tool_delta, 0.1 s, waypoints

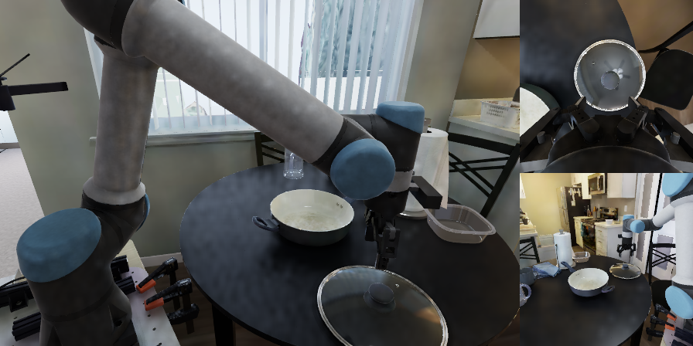R 240 381 477, 0 100 -1, -12 -1 -99, 85. Camera 533, 0 39 92, 100 0 0

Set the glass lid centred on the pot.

R528518543499500500500
